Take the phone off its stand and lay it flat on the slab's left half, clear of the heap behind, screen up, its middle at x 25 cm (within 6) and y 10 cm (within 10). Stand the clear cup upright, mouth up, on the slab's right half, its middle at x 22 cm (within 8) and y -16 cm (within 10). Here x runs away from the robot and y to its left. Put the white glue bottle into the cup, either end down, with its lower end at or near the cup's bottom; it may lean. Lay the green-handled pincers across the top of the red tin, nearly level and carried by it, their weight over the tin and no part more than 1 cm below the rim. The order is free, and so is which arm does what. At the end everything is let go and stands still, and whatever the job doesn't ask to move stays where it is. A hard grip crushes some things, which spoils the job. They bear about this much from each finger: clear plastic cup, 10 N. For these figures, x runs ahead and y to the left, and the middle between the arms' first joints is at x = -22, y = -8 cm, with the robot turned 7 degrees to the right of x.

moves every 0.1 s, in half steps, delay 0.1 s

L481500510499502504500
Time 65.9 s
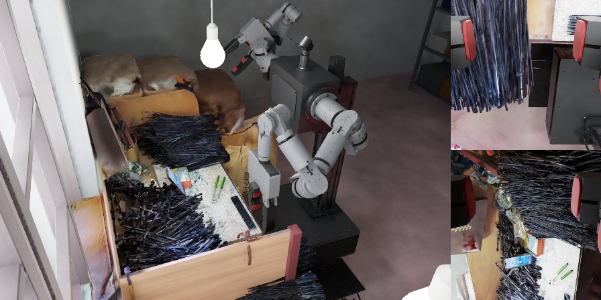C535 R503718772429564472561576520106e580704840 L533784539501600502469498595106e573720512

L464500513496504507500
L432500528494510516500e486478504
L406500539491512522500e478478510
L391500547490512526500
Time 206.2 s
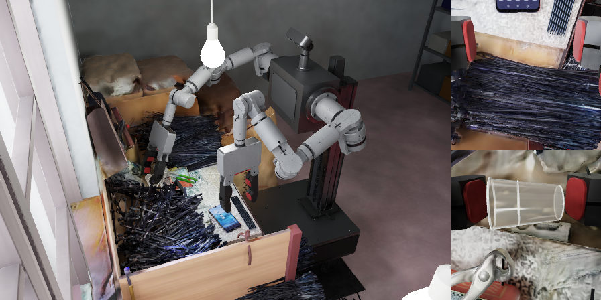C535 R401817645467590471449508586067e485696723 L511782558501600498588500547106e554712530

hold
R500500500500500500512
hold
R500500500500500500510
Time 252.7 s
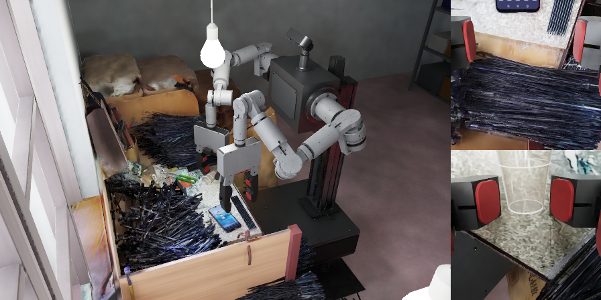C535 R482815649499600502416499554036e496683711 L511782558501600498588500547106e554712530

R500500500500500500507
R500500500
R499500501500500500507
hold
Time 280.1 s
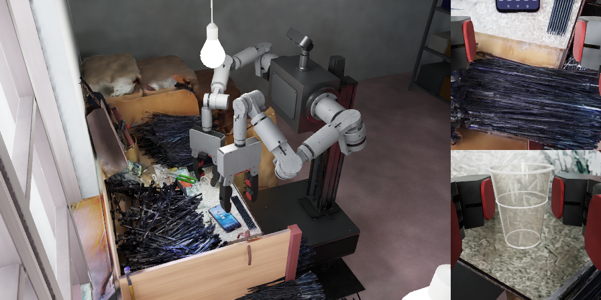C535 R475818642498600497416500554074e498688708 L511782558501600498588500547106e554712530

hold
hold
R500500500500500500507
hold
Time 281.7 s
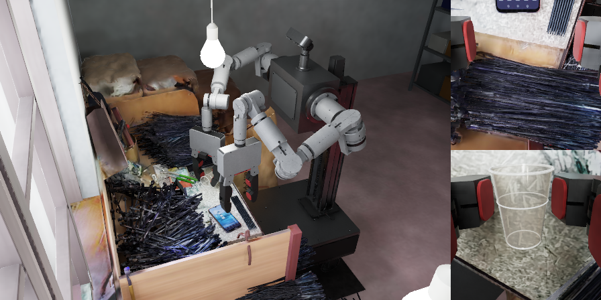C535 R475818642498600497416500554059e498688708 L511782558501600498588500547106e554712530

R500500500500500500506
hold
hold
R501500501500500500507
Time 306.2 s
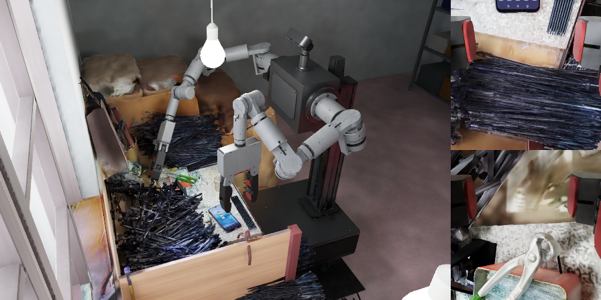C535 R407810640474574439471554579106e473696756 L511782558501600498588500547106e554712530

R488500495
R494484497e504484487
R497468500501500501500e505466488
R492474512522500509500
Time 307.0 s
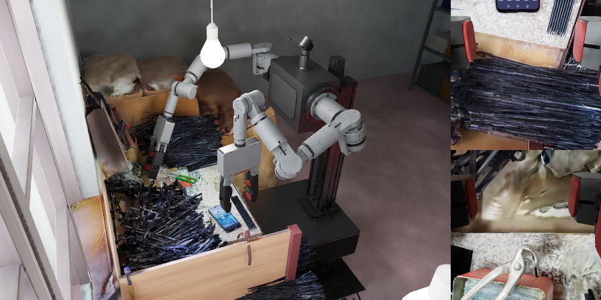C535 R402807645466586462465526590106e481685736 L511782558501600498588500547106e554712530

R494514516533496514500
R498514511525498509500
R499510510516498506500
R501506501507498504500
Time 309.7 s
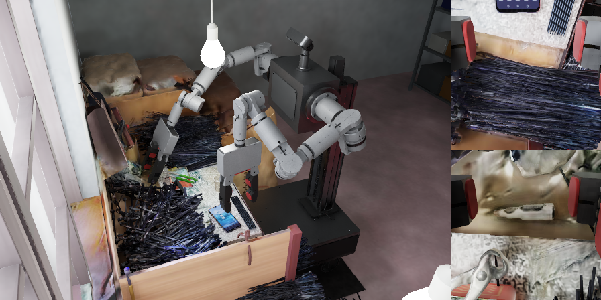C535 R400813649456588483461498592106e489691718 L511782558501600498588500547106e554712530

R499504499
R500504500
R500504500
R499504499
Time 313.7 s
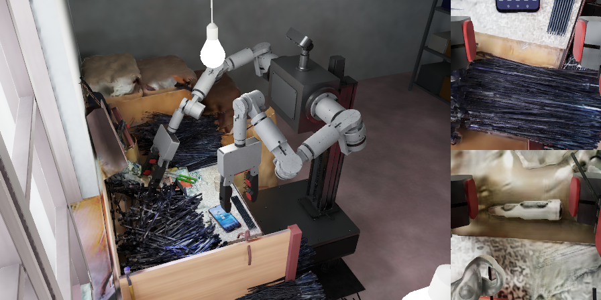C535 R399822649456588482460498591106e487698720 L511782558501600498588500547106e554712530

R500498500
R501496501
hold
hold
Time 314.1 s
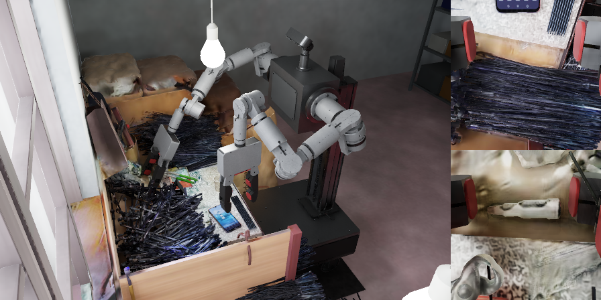C535 R399822649456588482460499592106e487698720 L511782558501600498588500547106e554712530

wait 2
R501500499501500501485
R501500499501500501485
R500502500500500500491
R500502500500500500495
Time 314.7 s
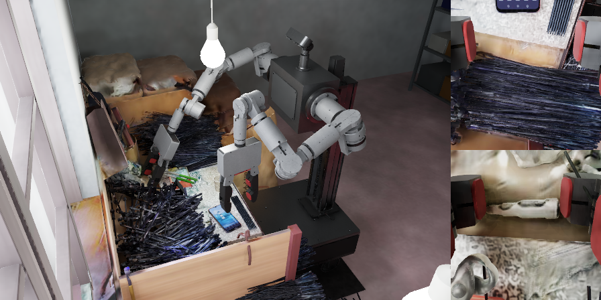C535 R399822650455588483460497592085e487698720 L511782558501600498588500547106e554712530

hold
hold
hold
R500502500500500500506
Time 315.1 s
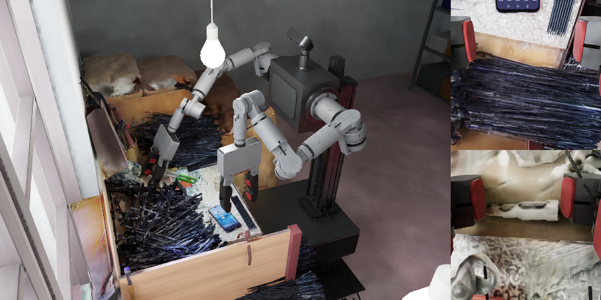C535 R399822650456588483460498592082e487698720 L511782558501600498588500547106e554712530

hold
hold
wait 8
R501498501500500500510
R501498501500500500510
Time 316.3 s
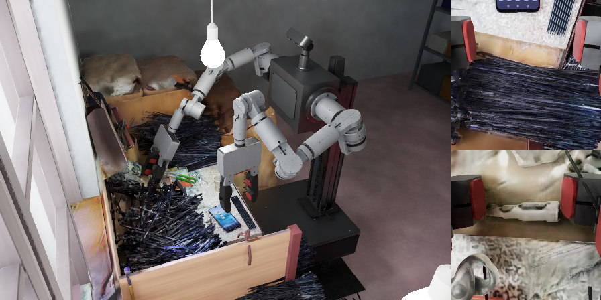C535 R399822650455588483460497592083e487698720 L511782558501600498588500547106e554712530

R503498503
R506498503
R504500501
hold
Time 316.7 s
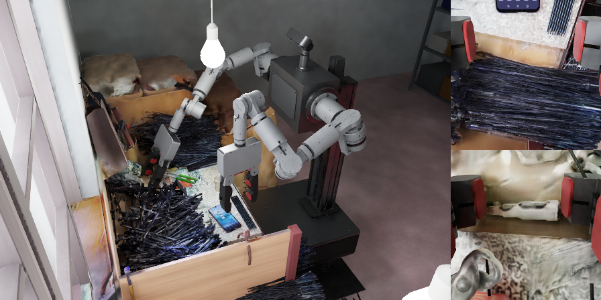C535 R400822650455588483460497591087e486697720 L511782558501600498588500547106e554712530

R500500500500500500460
R500500500500500500460
R500500500500500500460
R500500500500500500460
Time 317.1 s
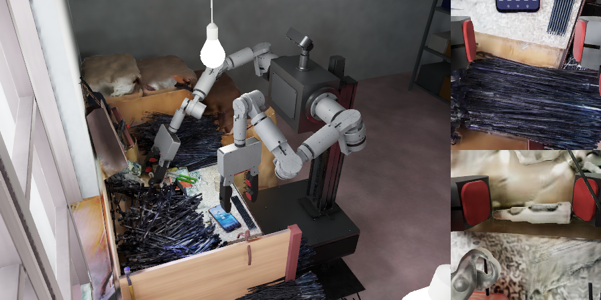C535 R400822650455588483459497591053e486697720 L511782558501600498588500547106e554712530

R501500501500500500460
R500500500500500500460
R500500500500500500460
hold
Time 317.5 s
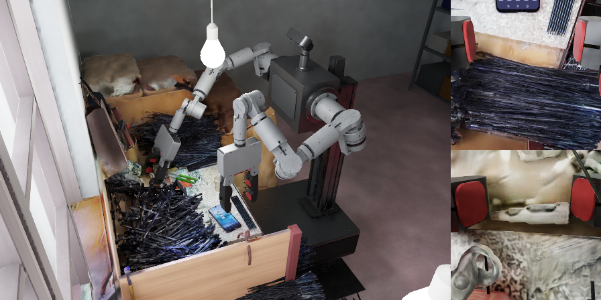C535 R401823650456588483460497591051e486697720 L511782558501600498588500547106e554712530

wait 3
R500486500
R499472499
R499470499
R500474500
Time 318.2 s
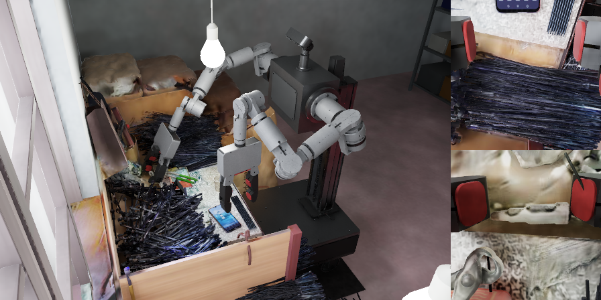C535 R400819650455588483460497591051e486695721 L511782558501600498588500547106e554712530

R499484501
R499496501
hold
hold
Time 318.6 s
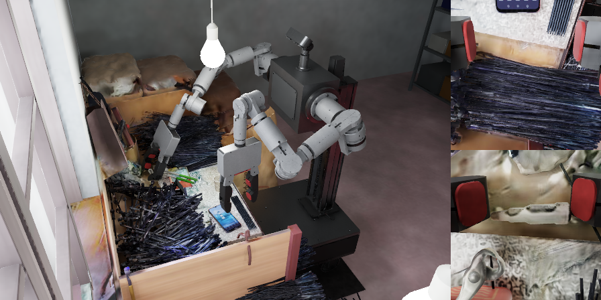C535 R400816650455588483460497591051e486692721 L511782558501600498588500547106e554712530

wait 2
R501480499
R501462499
R503436500
R506416500
R523414502500494500490
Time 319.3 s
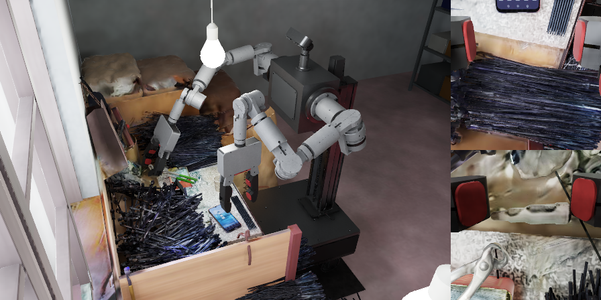C535 R401806650455588483460497592051e487686723 L511782558501600498588500547106e554712530

R540420506500490500490
R560438511500486500490
R574454510500480500490
R591470509500476500490
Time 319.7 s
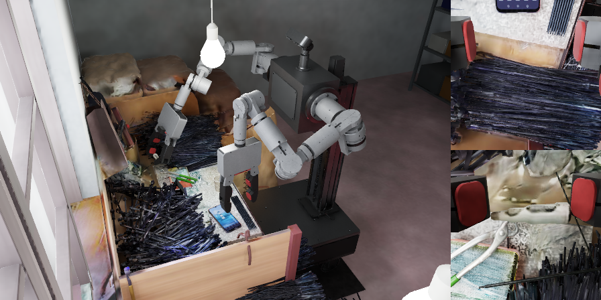C535 R412792651457588479451497587051e488670732 L511782558501600498588500547106e554712530

R602482508500472500490
R605490503500470500490
R603494501499470499490
R603496501499470499490
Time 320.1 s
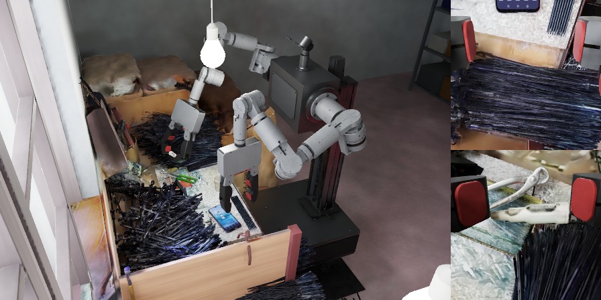C535 R435790652464589471434498575051e491658742 L511782558501600498588500547106e554712530

R608498500500468500490
R606498498500468500490
R606500498499470499490
R602502500499470499490
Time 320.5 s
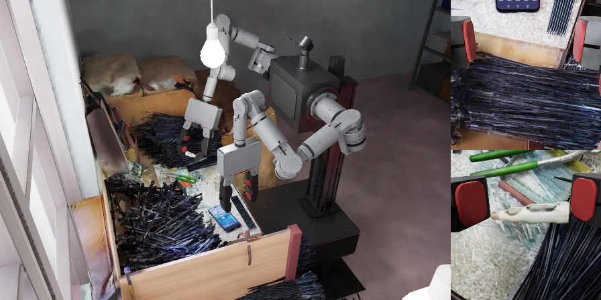C535 R458790652472589464419499558051e495651748 L511782558501600498588500547106e554712530

R598506499500472500490
R578526497500478500490e523484480
R556542497500484500490
R537554495500492500490
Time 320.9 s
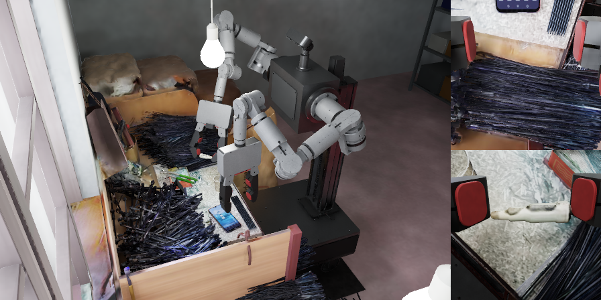C535 R475793652480589459410499543051e498648748 L511782558501600498588500547106e554712530

R524562494
R518568495
R514574496
R511560494
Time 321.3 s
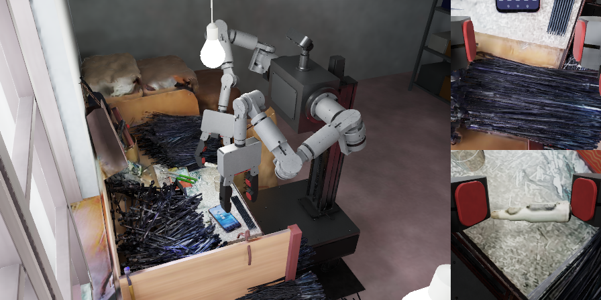C535 R481807651481589459409499541051e490658744 L511782558501600498588500547106e554712530

R508548497e479544487
R504534498
R503526500
R500512500500498500538
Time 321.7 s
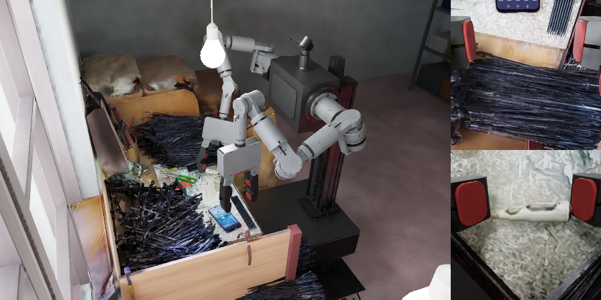C535 R482816651481589459409499541051e485668742 L511782558501600498588500547106e554712530

R500502500500498500538
R500498500500500500540
R500496500500500500507
R500494500500500500529
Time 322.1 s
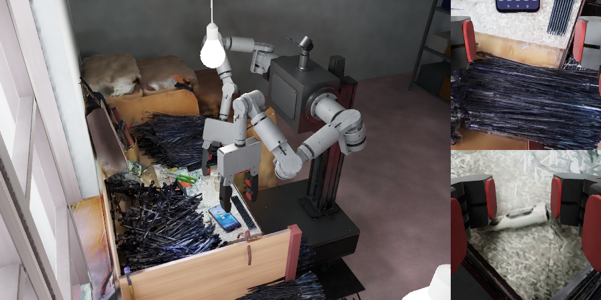C535 R483817651481589458408500540082e484669742 L511782558501600498588500547106e554712530

R500492500500500500516
R500494500
Re507490495
hold
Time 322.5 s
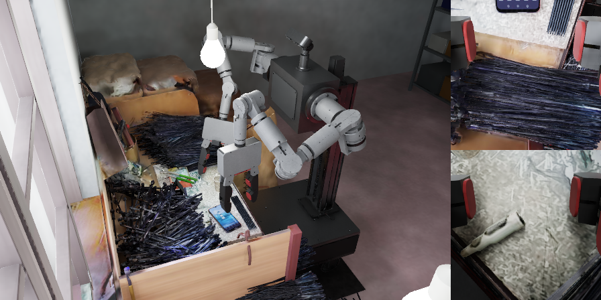C535 R482816651481589458409499540106e485668742 L511782558501600498588500547106e554712530

hold
hold
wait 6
R496482504501502499500
R495464509503506497500
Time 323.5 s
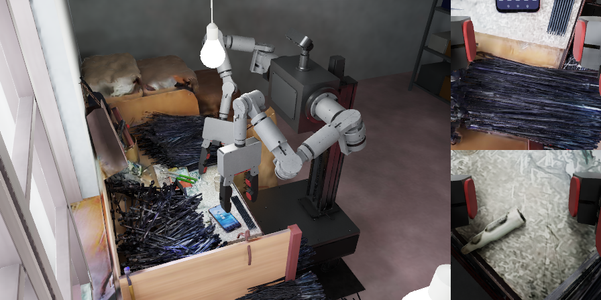C535 R482815651481589459409499541106e486666742 L511782558501600498588500547106e554712530

R495464512504514496496
R494470513504520493500
R495480512505522491495
R495490509507522493500e560458454
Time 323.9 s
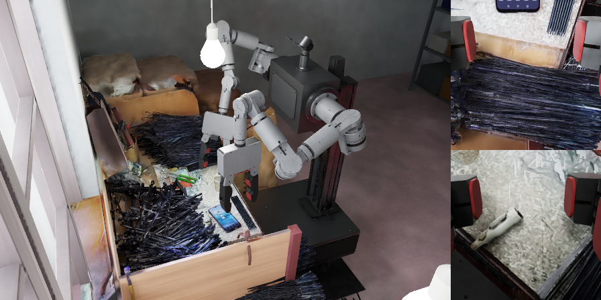C535 R481809653481591463413502550094e495655739 L511782558501600498588500547106e554712530

R495496509507522493500
R498498509505522491493
R499498510506528490493
R498498511508534488500
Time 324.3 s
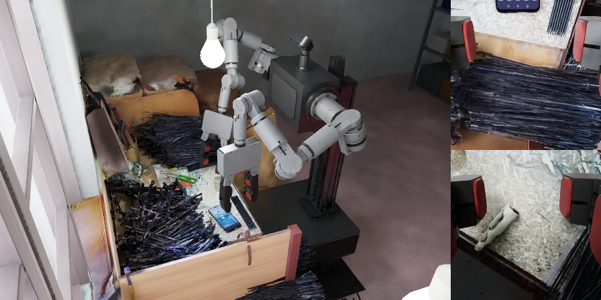C535 R480807655480594471423504564088e502651732 L511782558501600498588500547106e554712530

R502504513512546481487
R505508512514558478495
R507510507516562476513
R516514503517562475493
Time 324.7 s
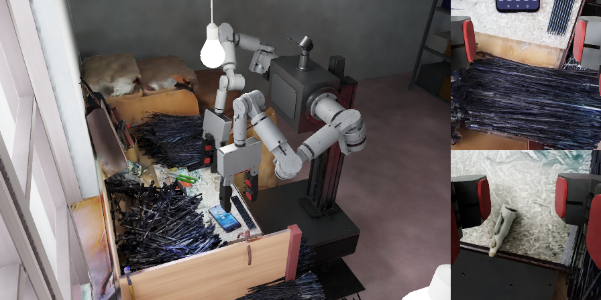C535 R479808657485598485452506587067e497658729 L511782558501600498588500547106e554712530

R514516505514554478508
R517514502513546482495
R511508499509532487500
R504504498505522491507
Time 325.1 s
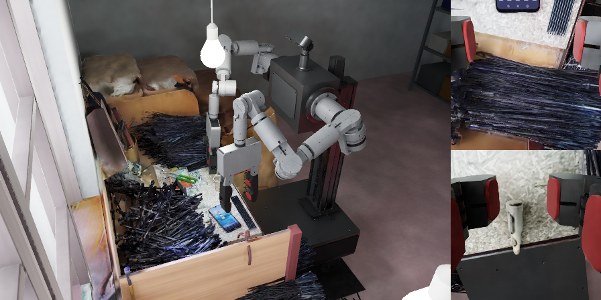C535 R481810657495600498488501599065e496668720 L511782558501600498588500547106e554712530

R506504500504510496500
hold
R501500501500500500508
hold
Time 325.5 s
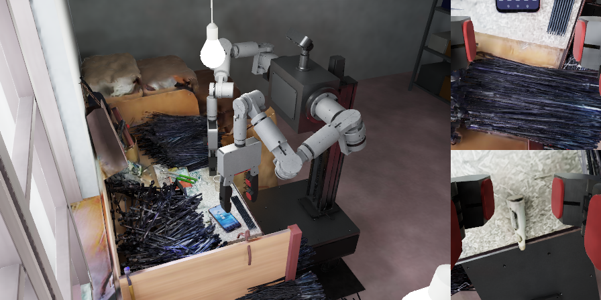C535 R482811657499600501495499600069e496672717 L511782558501600498588500547106e554712530

hold
R500500500500500500508
hold
hold
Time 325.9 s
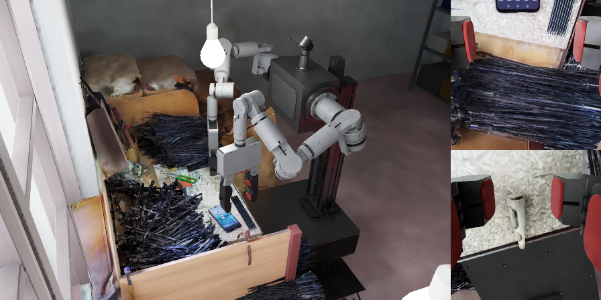C535 R482811657499600501495499600063e496672717 L511782558501600498588500547106e554712530

R500500500500500500507
hold
hold
R500500500500500500507
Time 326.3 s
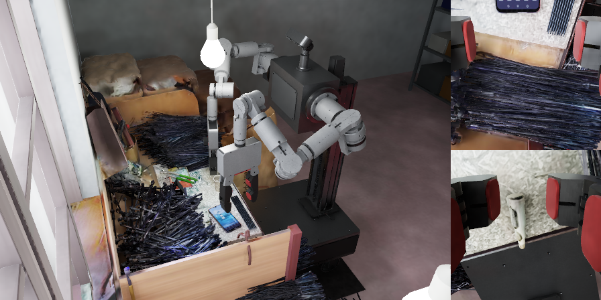C535 R482811657499600501495499600063e496672717 L511782558501600498588500547106e554712530

hold
hold
R500500500500500500505
hold
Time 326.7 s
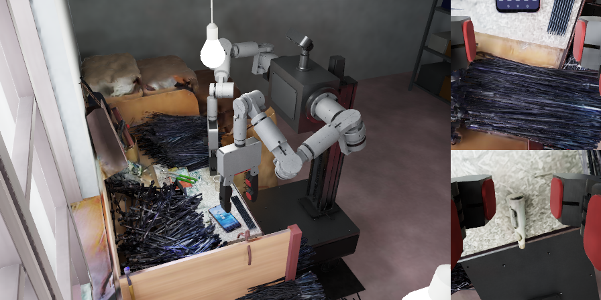C535 R482811657499600501495499600068e496672717 L511782558501600498588500547106e554712530

hold
hold
R500500500500500500505
hold
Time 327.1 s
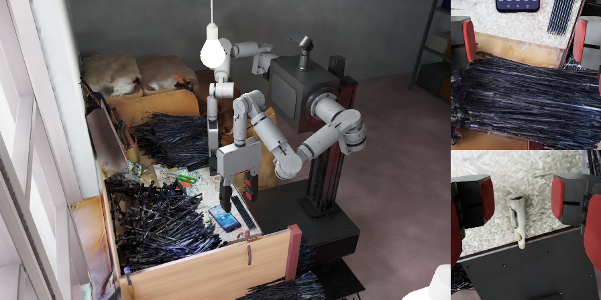C535 R482811657499600501495499600066e496672717 L511782558501600498588500547106e554712530

hold
R500500500500500500505
hold
hold
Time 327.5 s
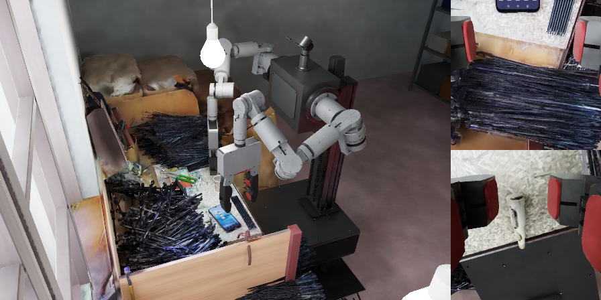C535 R482811657499600501495499600062e496672717 L511782558501600498588500547106e554712530

R500500500500500500506
hold
hold
R500500500500500500505
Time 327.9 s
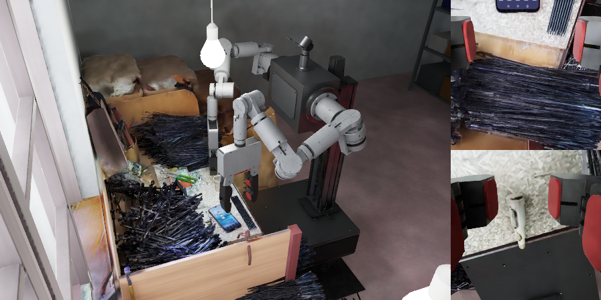C535 R482811657499600501495499600066e496672717 L511782558501600498588500547106e554712530

hold
hold
R500500500500500500508
hold
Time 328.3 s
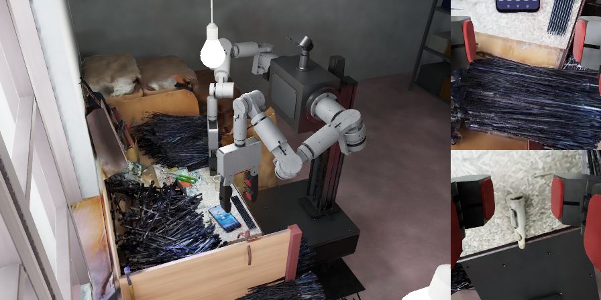C535 R482811657499600501495499600067e496672717 L511782558501600498588500547106e554712530

hold
R500500500500500500506
hold
hold
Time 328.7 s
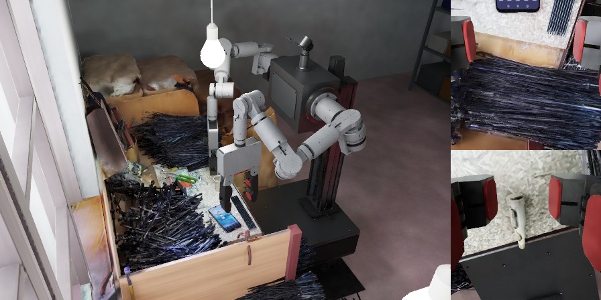C535 R482811657499600501495499600062e496672717 L511782558501600498588500547106e554712530

R500500500500500500506
hold
hold
R500500500500500500507
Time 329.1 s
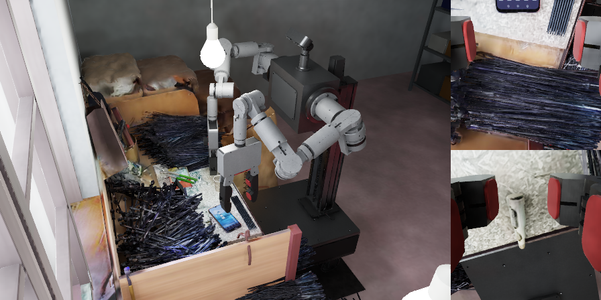C535 R482811657499600501495499600065e496672717 L511782558501600498588500547106e554712530

hold
hold
R500500500500500500509
hold
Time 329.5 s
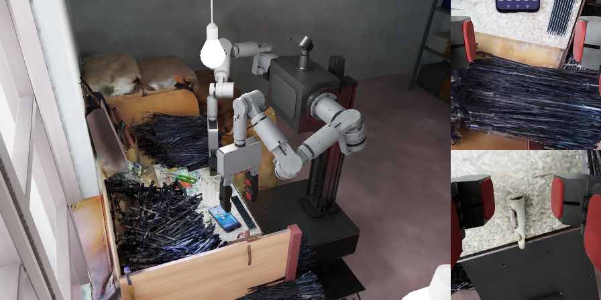C535 R482811657499600501495499600067e496672717 L511782558501600498588500547106e554712530

hold
R500500500500500500509
hold
hold
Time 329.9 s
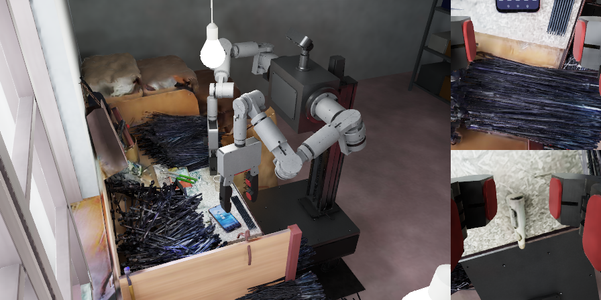C535 R482811657499600501495499600062e496672717 L511782558501600498588500547106e554712530

R500500500500500500509
hold
hold
R500500500500500500509
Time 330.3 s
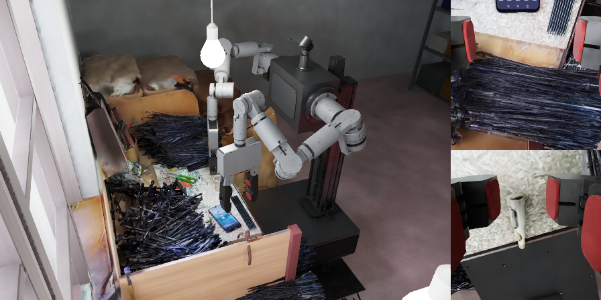C535 R482811657499600501495499600063e496672717 L511782558501600498588500547106e554712530

hold
hold
R500500500500500500508
hold
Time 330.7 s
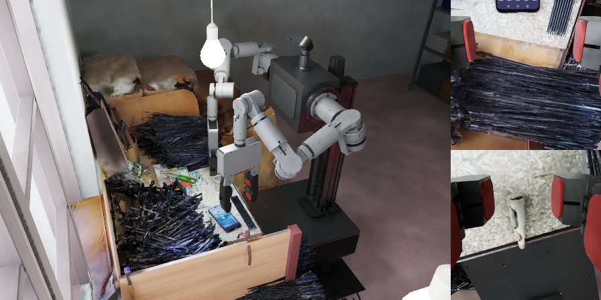C535 R482811657499600501495499600068e496672717 L511782558501600498588500547106e554712530

hold
R499500499500500500509
hold
hold
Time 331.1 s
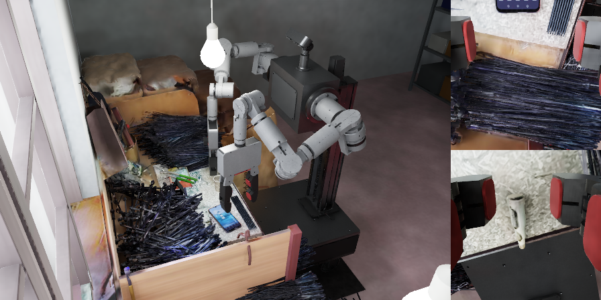C535 R482811657499600501495499600062e496672717 L511782558501600498588500547106e554712530

R500500500500500500509
hold
hold
R501514499500500500509
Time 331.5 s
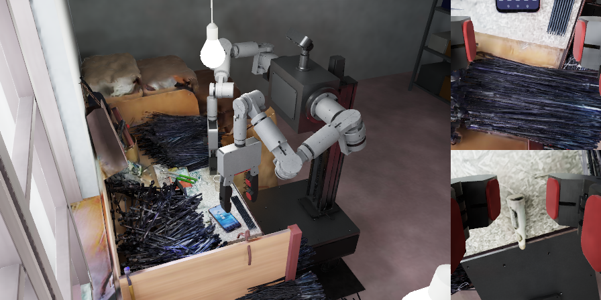C535 R482811657499600501495499600064e496672717 L511782558501600498588500547106e554712530

R504528498
R503530500
R500526500
R500524500
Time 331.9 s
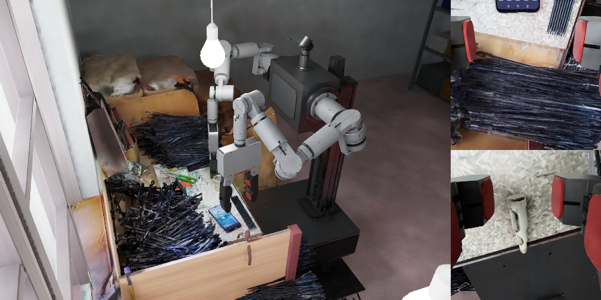C535 R483815657499600500495500600070e495674717 L511782558501600498588500547106e554712530

R500518500500500500495
R501510501500500500492e490514505
R500504500e489512506
R497502500500500500486
